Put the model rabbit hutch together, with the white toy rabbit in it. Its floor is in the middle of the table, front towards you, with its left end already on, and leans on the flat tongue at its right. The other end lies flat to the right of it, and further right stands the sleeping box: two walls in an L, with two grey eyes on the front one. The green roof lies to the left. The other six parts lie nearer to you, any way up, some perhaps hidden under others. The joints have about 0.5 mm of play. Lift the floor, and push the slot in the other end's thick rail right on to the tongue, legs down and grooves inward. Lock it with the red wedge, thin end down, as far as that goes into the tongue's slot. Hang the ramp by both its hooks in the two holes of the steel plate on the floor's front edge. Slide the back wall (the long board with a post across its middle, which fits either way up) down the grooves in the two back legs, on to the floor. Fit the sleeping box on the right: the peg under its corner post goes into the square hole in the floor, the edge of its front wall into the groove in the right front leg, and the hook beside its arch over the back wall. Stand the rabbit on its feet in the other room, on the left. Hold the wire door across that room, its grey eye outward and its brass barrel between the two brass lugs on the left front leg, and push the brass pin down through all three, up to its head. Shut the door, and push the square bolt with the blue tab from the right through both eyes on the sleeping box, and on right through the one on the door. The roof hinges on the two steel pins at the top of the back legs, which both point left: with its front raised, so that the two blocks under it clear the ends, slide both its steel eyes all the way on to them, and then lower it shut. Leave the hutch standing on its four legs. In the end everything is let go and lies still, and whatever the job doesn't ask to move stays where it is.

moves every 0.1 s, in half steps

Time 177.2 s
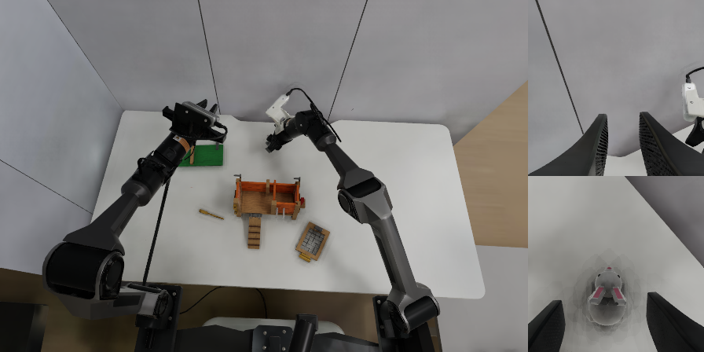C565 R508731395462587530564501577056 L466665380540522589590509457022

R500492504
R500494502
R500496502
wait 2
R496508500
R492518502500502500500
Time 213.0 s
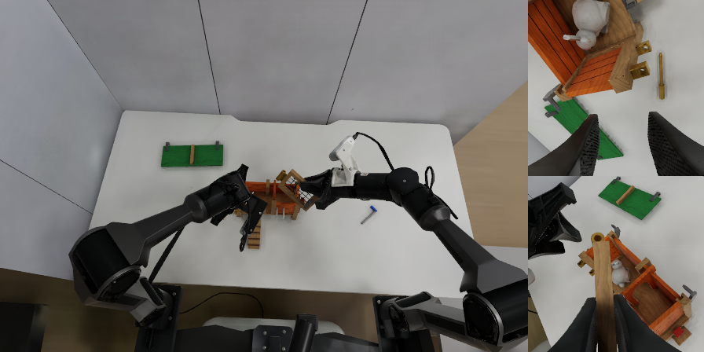C565 R523678330421555527553541574011 L475703331486595529457521412035

L457528488486446493500
L459528488486446493500
L463530488486446493500
L467532486486446493500
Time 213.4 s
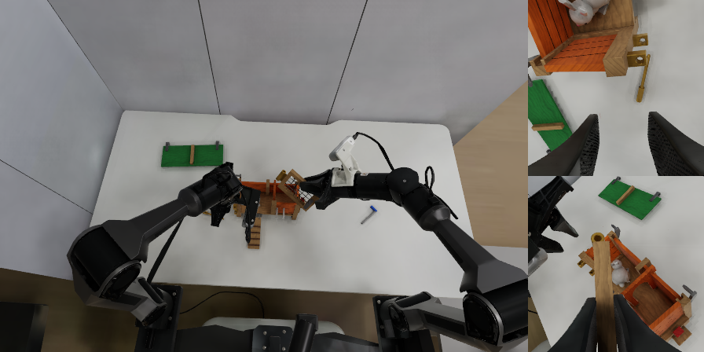C565 R523678330421555527553541574011 L470705331485597521483518403035

L469534485486446493500
L471534485484446493500
L473534485484446491500
L475532485486446491500
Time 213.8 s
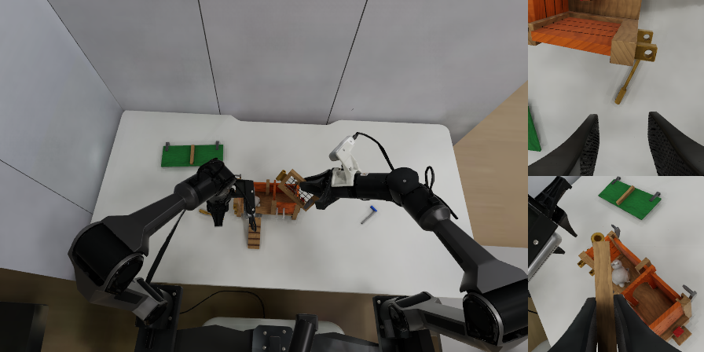C565 R523678330421555527553541574011 L467709330486598511511513401035

L477532485486446493500
L481532487486446493500
L481532487486446493500
L483530489486446493500
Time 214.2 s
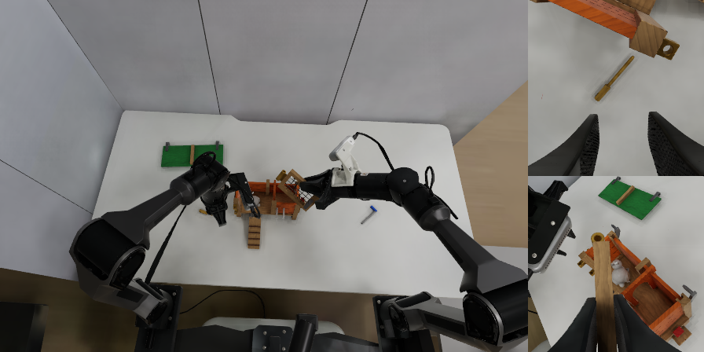C565 R523678330421555527553541574011 L464712328489599503538507408035

L483530489486446493500
L485530489488446493500
L485528489488446493500
L488528491488446493500
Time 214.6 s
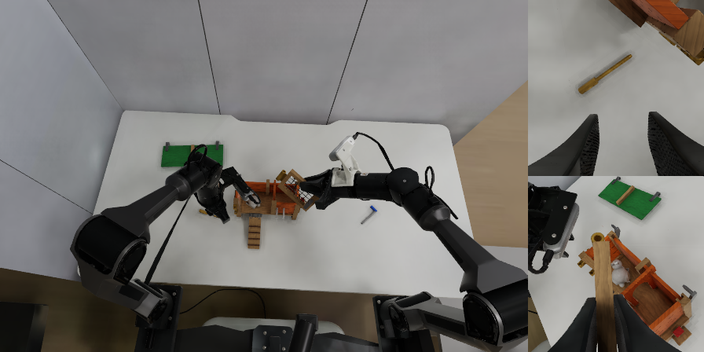C565 R523678330421555527553541574011 L462715327493600495562500422035

L488526493488446493500
L488526493486446495500
L488526493486446495500
L490526492486446495500
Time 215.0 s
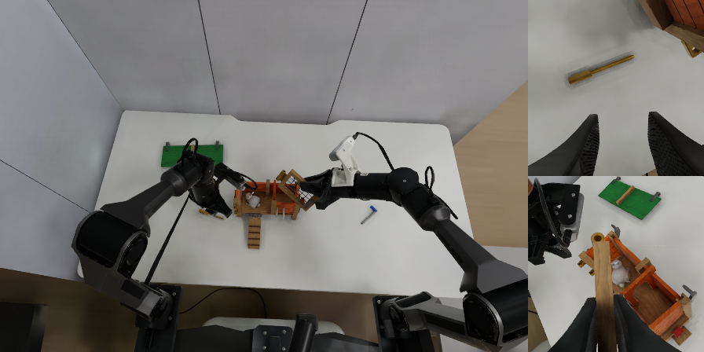C565 R523678330421555527553541574011 L461717327498599490579495439035

L490524492486444495500
L490524494486444495500
L490524494486444495500
L490522494486446495500
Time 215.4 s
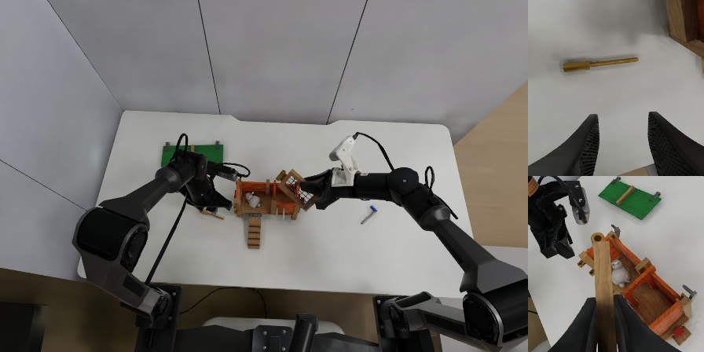C565 R523678330421555527553541574011 L460719327504599484593490464035

L492522494486446495500
L492522496486446495500
L492522496486446497500
L490520498486446497500
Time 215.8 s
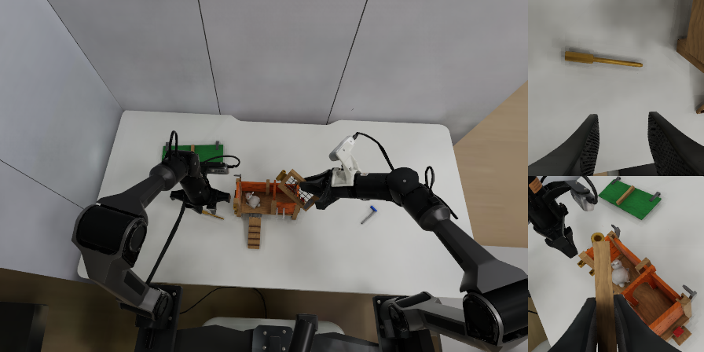C565 R523678330421555527553541574011 L459721327512597481599486494035

L490520498484446497500
L490520498484444495500
L490520498484444495500
L492520498484446497500
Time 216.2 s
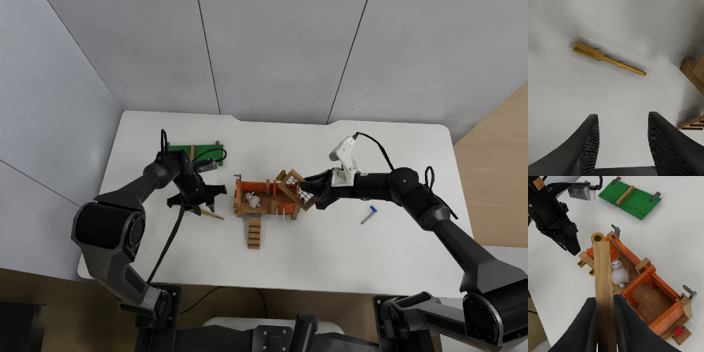C565 R523678330421555527553541574011 L457723328520596479596485523035

L492518500484446497500
L490518500482446497500
L490518500482446495500
L490518500482446495500
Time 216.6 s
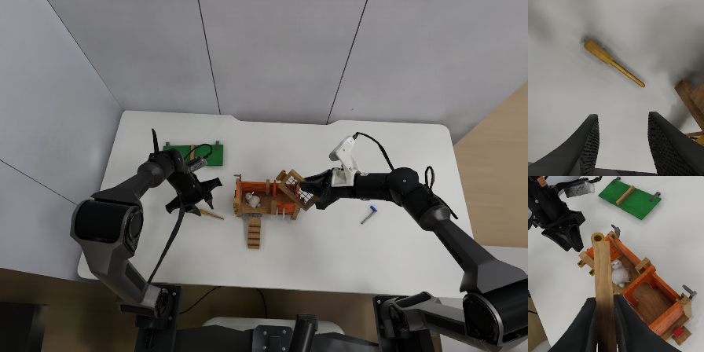C565 R523678330421555527553541574011 L456724329526594479588486546035

L490518500482446495500
L490516502482446497500
L490516502482446497500
L492514500486462497500
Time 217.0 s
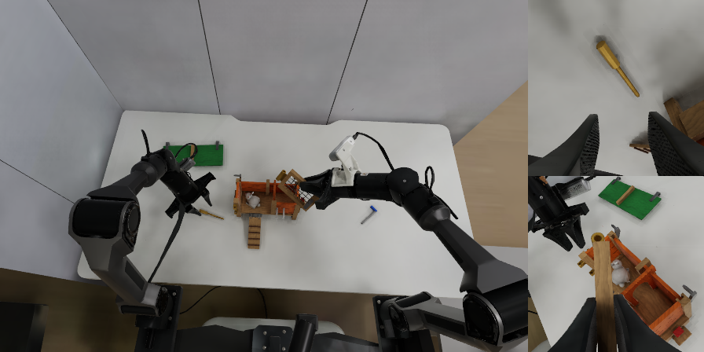C565 R523678330421555527553541574011 L455725331534592481570489570035

L494512496490476498500
L498510494492488498500
L498510492494492498500
L498510494494494498500
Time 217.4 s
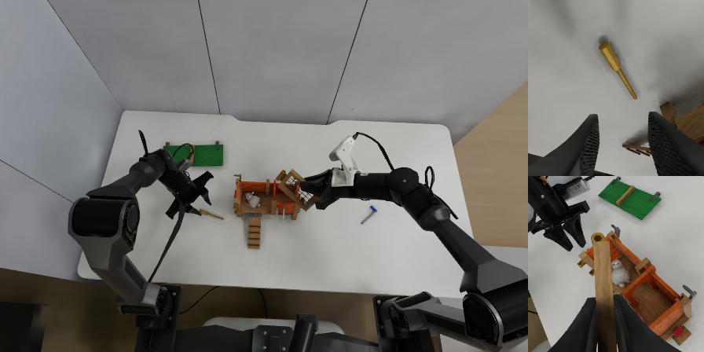C565 R523678330421555527553541574011 L455726331535592481566490574035

L498508494494494500500
L498508494496496500500
L498504496
hold
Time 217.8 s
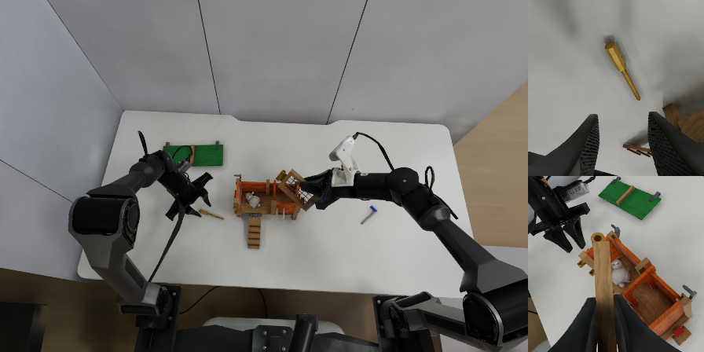C565 R523678330421555527553541574011 L454727330536591480565491576035

hold
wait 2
L498502504494484498500
L494504506490468496500
L490506510486458497500
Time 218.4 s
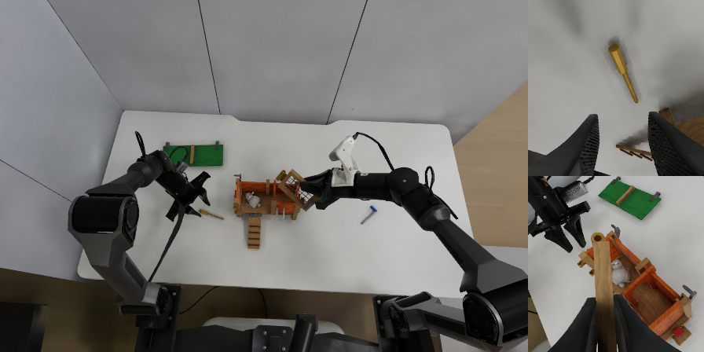C565 R523678330421555527553541574011 L454727331539590481557493582035

L490506510486454497500
L494524508488458497500
L500544506488464497500
L502536504492478498500
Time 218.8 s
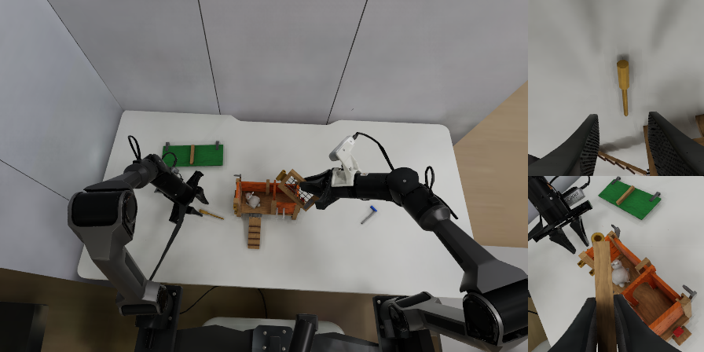C565 R523678330421555527553541574011 L453732332544588483537499593035

L502518502496490500500
L500504502
hold
R476512495508492498490
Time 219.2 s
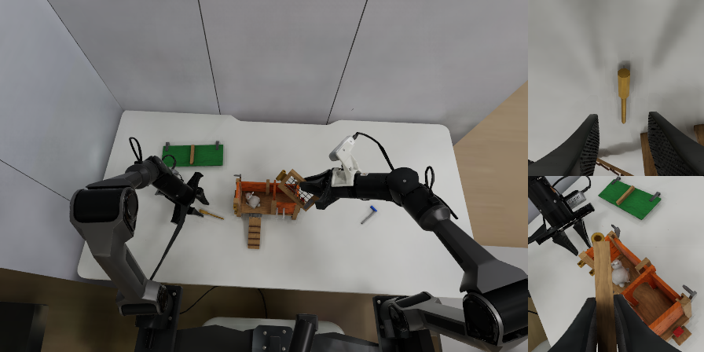C565 R523678329421555527553540575011 L453733332544588484534500594035

R451524490514484493490
R433538483518480491490
R429548477518480489490
R433548477518480489490
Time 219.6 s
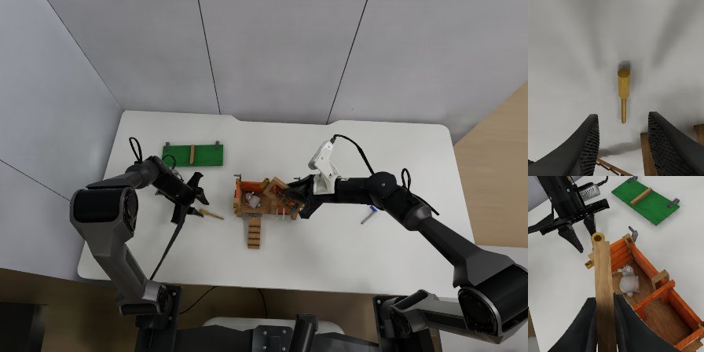C565 R512683327420556523545529584011 L453733332544588484534500594035

R439556475519480485490
R443562473521480481490
R455556474517482483490
R459560474519482481490
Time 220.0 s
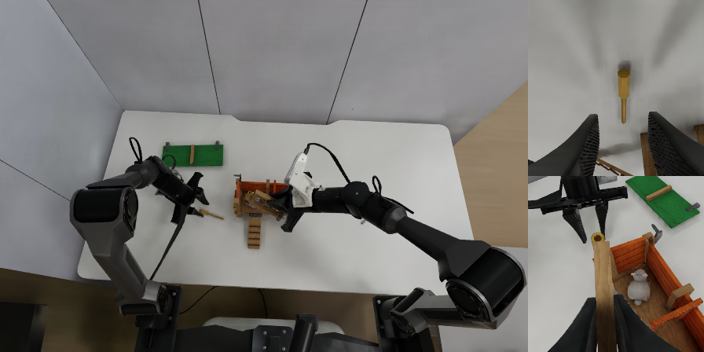C565 R502691323423560521537515592011 L453733332544588484534500594035

R459568472523480477490
R473552479517486481490
R477556481517486479490
R477558481519484477490
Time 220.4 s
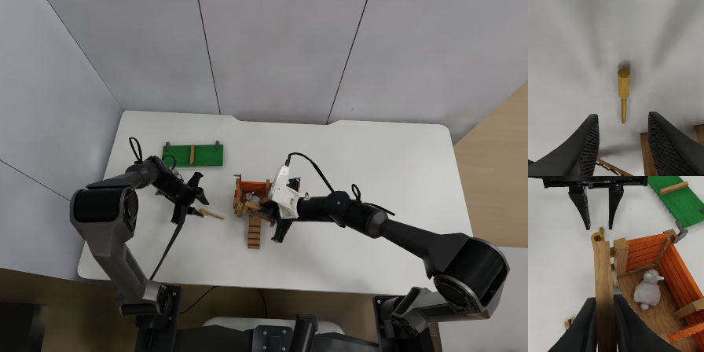C565 R497699319427565521529501596011 L453733332544588484534500594035

R483548483517484481490
R487546485519484481490
R487542489519484481490
R487544489519484481490
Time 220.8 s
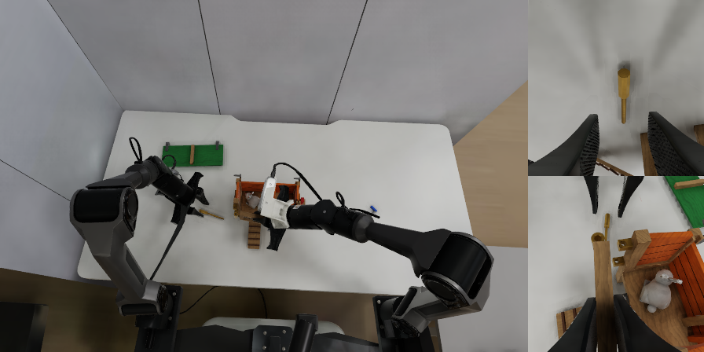C565 R494706317432570522520489597011 L453733332544588484534500594035

R494532492513490487490
R496524504512492491490
R498520510508494494490
R499522512506496494490
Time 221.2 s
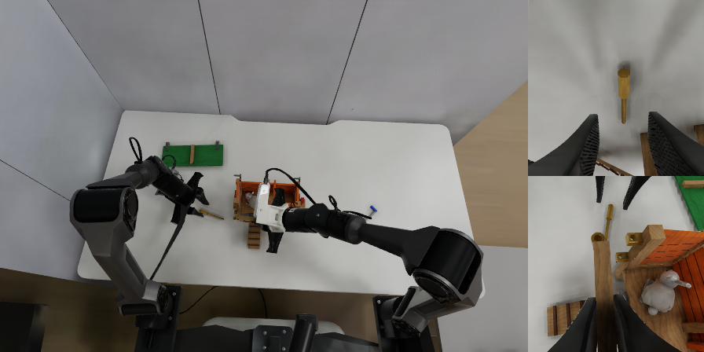C565 R493710317435572523514481597011 L453733332544588484534500594035

R497520512506496494490
R499516514506496494490
R499516514506496494490
R499516514504498496490
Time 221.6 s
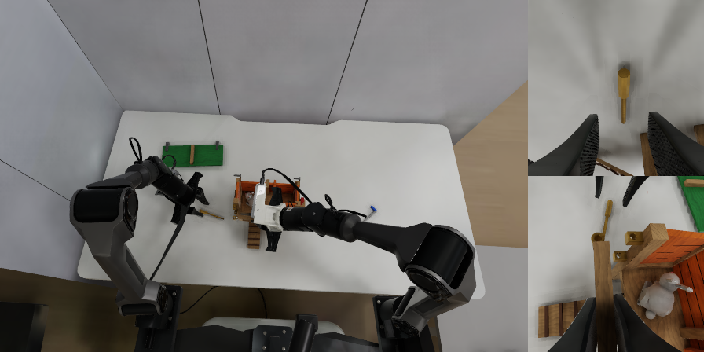C565 R492712318436573523511479597011 L453733332544588484534500594035

R500512510
R502508508
R502504506
R502504506
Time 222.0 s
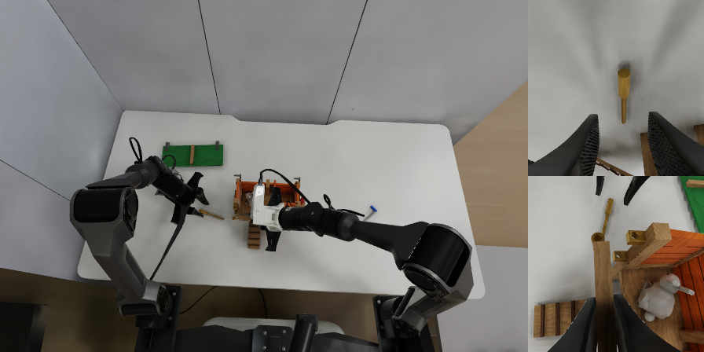C565 R492713318436574523509477597011 L453733332544588484534500594035

R502504504
R502504504
R502502504
hold
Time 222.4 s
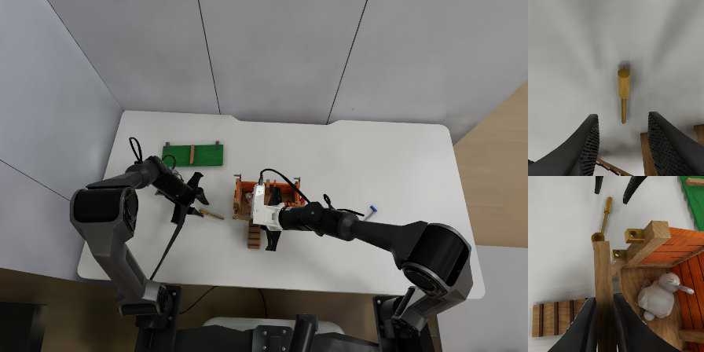C565 R492713319437574524509477597011 L453733332544588484534500594035

hold
hold
hold
hold
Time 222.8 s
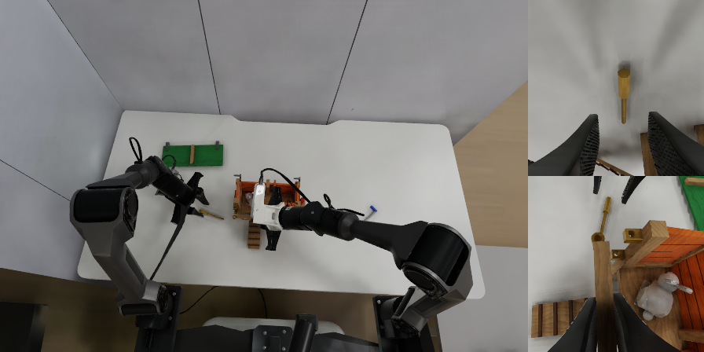C565 R492713319437574524510477597011 L453733332544588484534500594035

L504510502
L506520502
L506524502502502500500
L506522502
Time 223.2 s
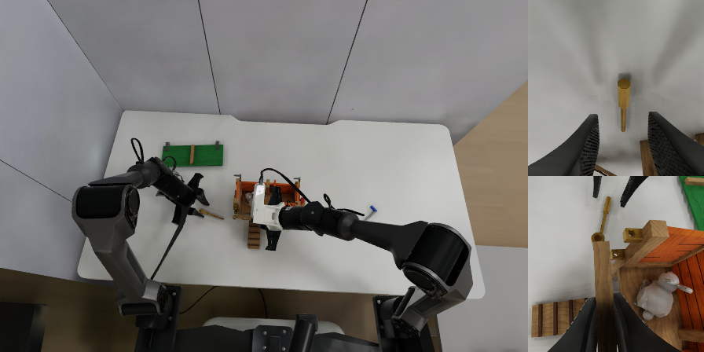C565 R492713319437574524510477597011 L453735332544588484533501594035

L508520500
L508520496
L508520494
L508520494
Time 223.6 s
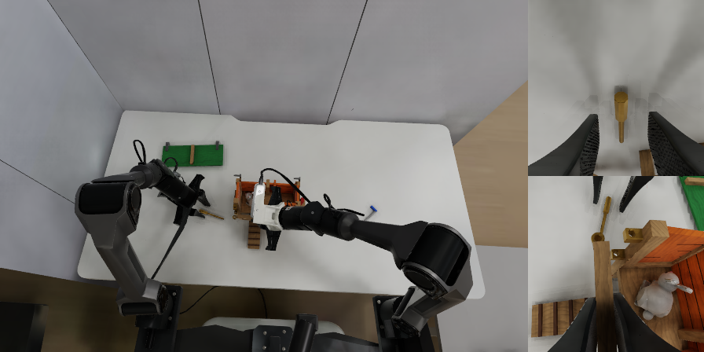C565 R492713319437574524510477597011 L453739333544588484533500594035

L508516496
L508510496
L508504494
L506502494
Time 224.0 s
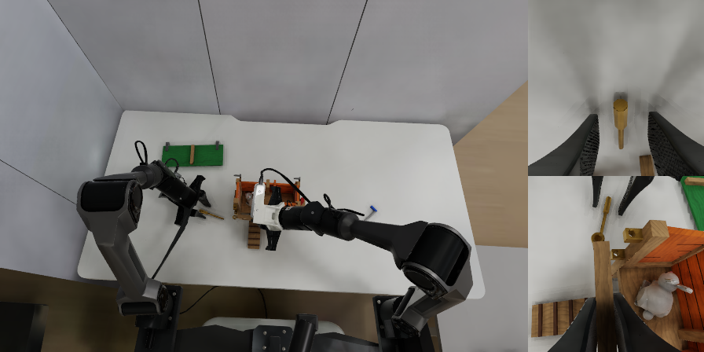C565 R492713319437574524510477597011 L454740333544588484533500594035

L506502494
L504502496
hold
hold
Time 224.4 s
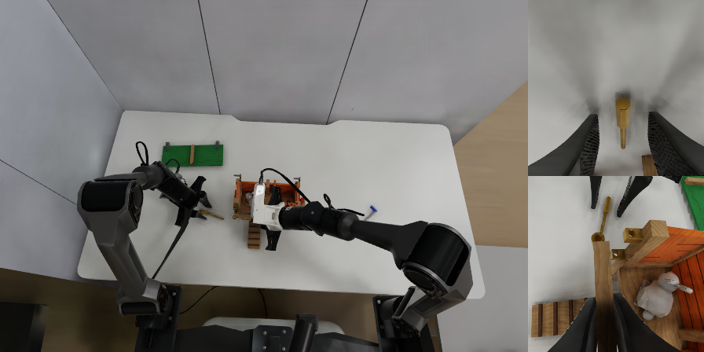C565 R492713319437574524510477597011 L454740332544588484534500594035

hold
hold
L500500500500498500471
L500500500500498500471
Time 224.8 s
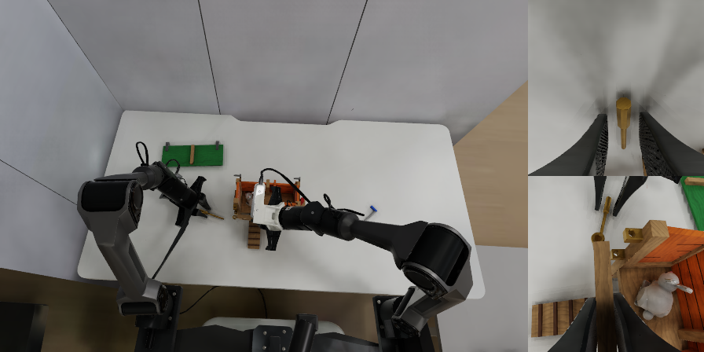C565 R492713319437574524510477597011 L454741332544588484534500594015

L500500500500500500484
hold
hold
hold
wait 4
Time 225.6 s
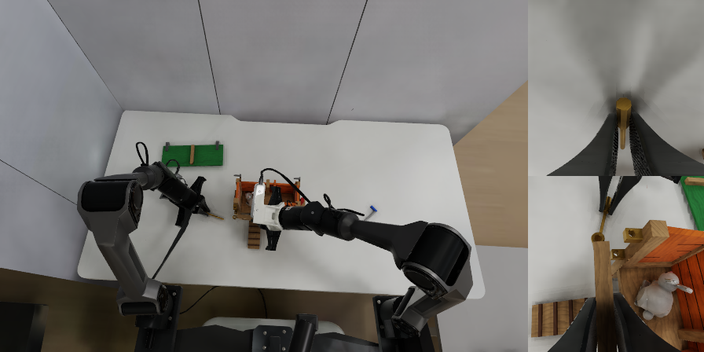C565 R492713319437574524510477597011 L454741332544588484534500594008

L500468500500500500492
L500438500500498500492
L491434488511506512493
L483444477519512521493
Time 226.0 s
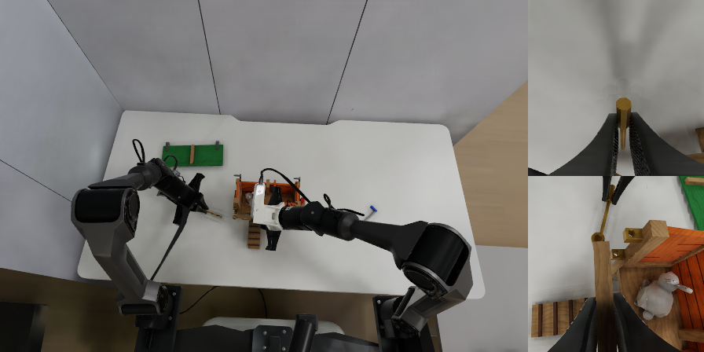C565 R492713319437574524510477597011 L454733331541590486535498593008

L477464469525518527493
L473476469529518529493
L471478477533520528493
L471478481537520526493
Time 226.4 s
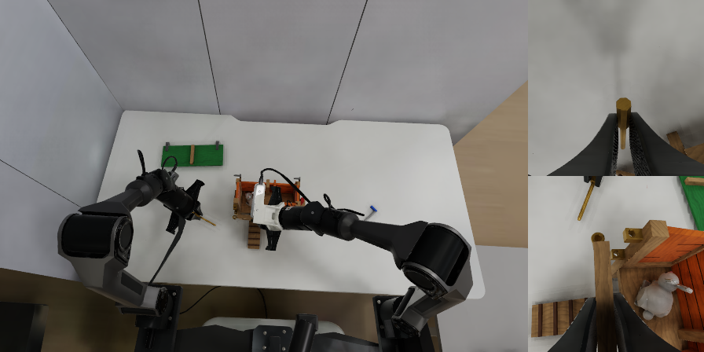C565 R492713319437574524510477597011 L450729325526596496547490587008

L473476487539520524493
L475476489539520522493
L480474493541520520493
L484474493541522518493
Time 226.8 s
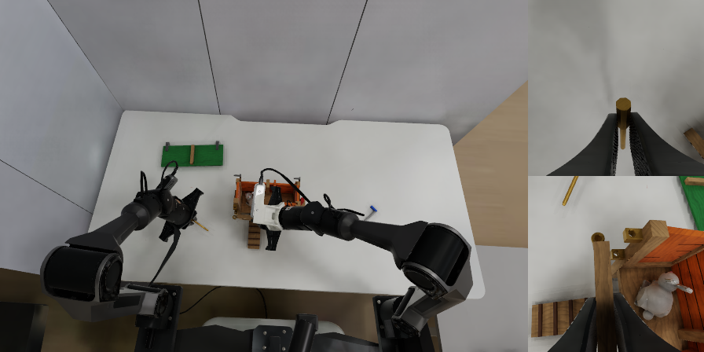C565 R492713319437574524510477597011 L446726322515598513560480578008

L488472495543522514493
L492472496545524512493
L496470498545524510493
L500470498544524508493
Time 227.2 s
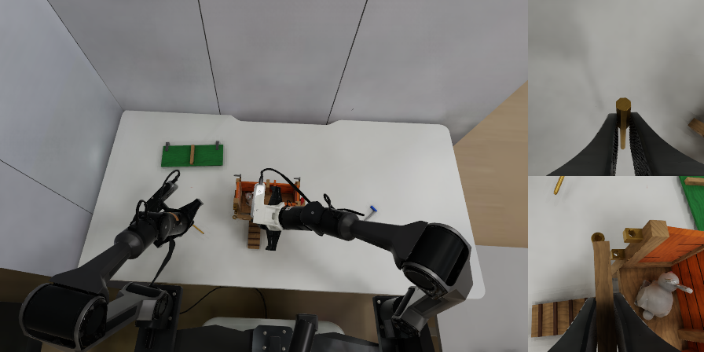C565 R492713319437574524510477597011 L445722319512594533572469562008

L506470500542526506493
L510470500542526506493
L514468501542528504493
L518466501542528502493
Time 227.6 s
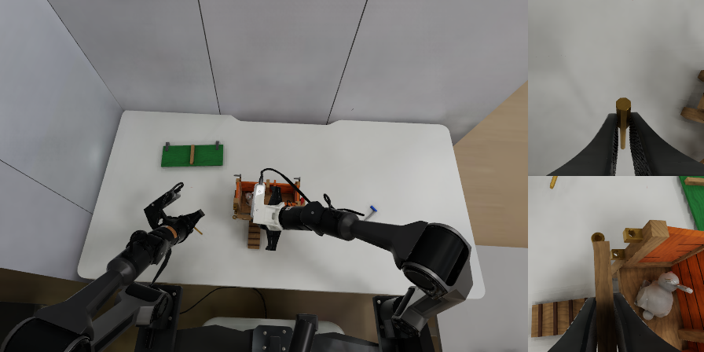C565 R492713319437574524510477597011 L446719318515585550581461543008

L522462505542530502493
L526460509542532502493
L531458515540536506493
L535456518540536506493
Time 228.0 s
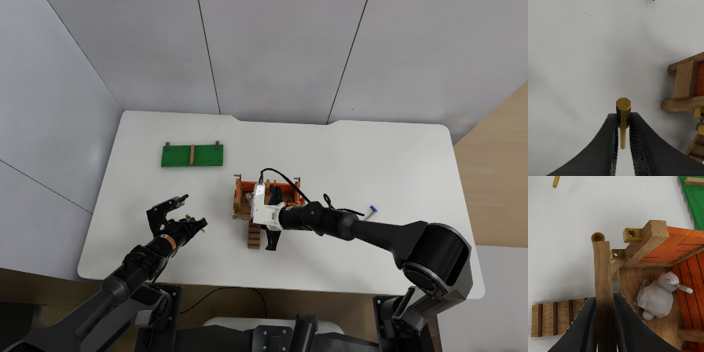C565 R492713319437574524510477597011 L449715318522576561587456523008

L537452524538538508493
L539448526537538510493
L543446528535538512493
L545444530535538512493
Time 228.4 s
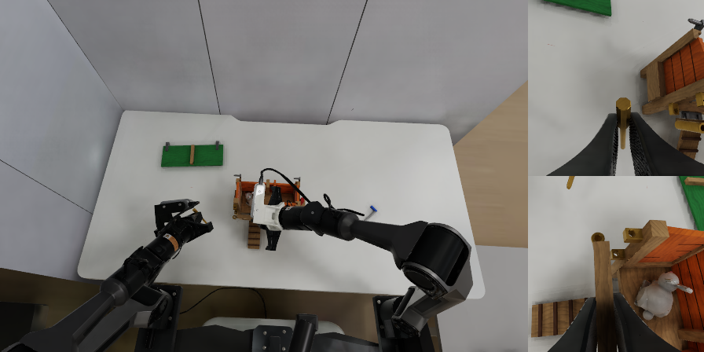C565 R492713319437574524510477597011 L455709321532566568592461495008

L548440532535540512493
L550442532535540512493
L553444525533542510493
L553450521529540511493
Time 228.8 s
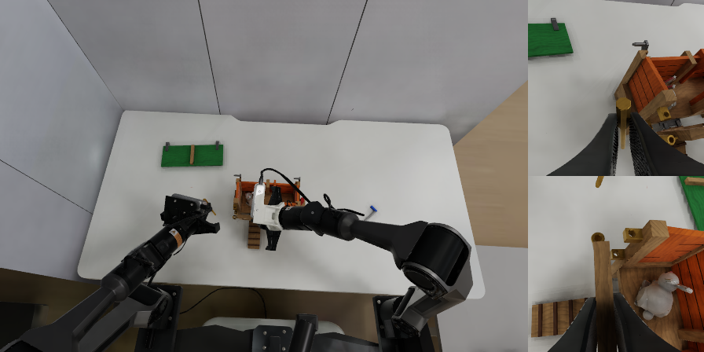C565 R492713319437574524510477597011 L462701325543556571590472468008

L553456518527540511493
L551460516525540513493
L551462510525540513493
L548466506523538513493
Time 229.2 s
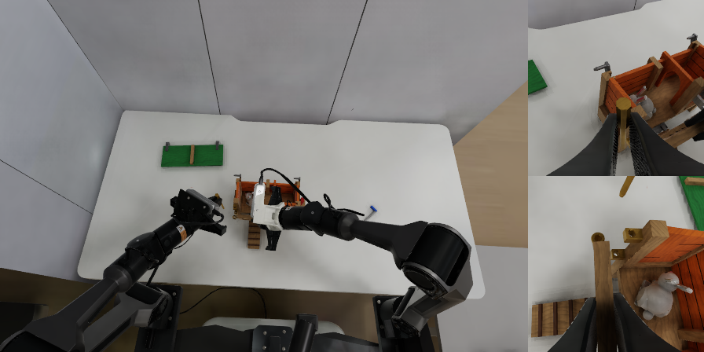C565 R492713319437574524510477597011 L470696327554552567582486445008

L534474504516526507493
L530480503514524507493
L528482501512524507493
L528482499512524507493
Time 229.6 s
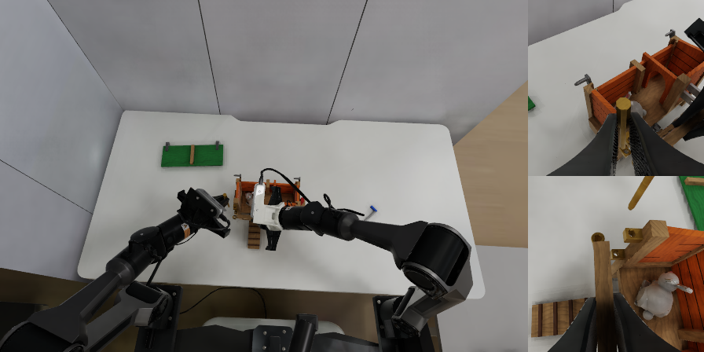C565 R492713319437574524510477597011 L475695327560551562574494433008

L524484499510520504493
L518494501508514502493
L514500503506510500493
L510504504506508500493
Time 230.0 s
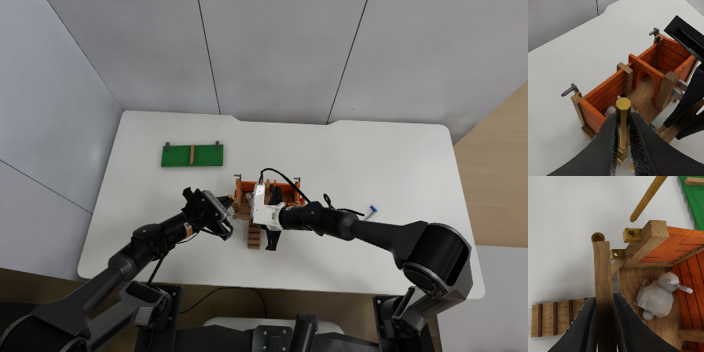C565 R492713319437574524510477597011 L478695326563551558568499427008

L508506504504506500493
L506506502
L504502502
hold
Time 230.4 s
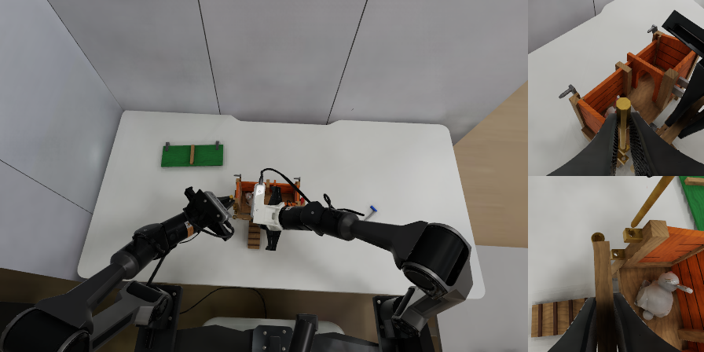C565 R492713319437574524510477597011 L478696326564551558567501426008

L502496502
hold
hold
hold
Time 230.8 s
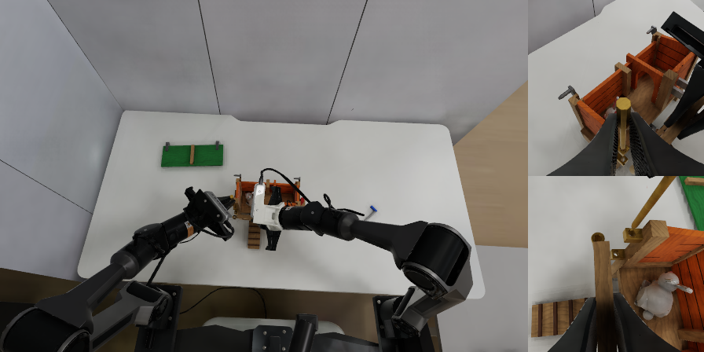C565 R492713319437574524510477597011 L478696326564551558567501425008

hold
hold
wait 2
R498500504
R498500508498498502490
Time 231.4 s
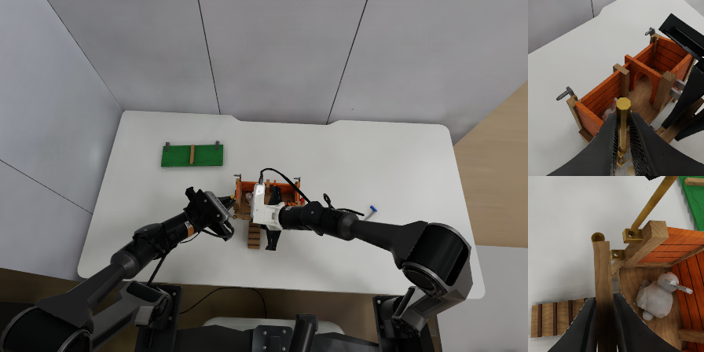C565 R492713319437574524510477597011 L479696326565550557566500425008

R499500512
R501500514
R498502506
R498506498
